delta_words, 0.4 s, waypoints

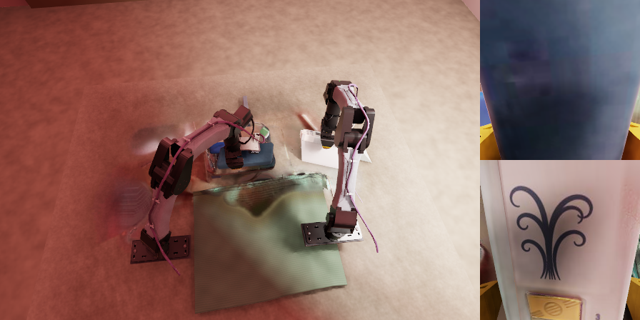R 361 951 588, 1 93 -37, -24 -36 -90, 92. L -30 893 482, 10 99 3, 10 2 -100, 79. Camera 948, -1 89 46, 100 2 0

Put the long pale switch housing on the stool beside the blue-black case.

R down 12 near 4 tipleft 2 open 1 L left 1 down 20 near 5 tipnear 1 tipleft 1 close 19
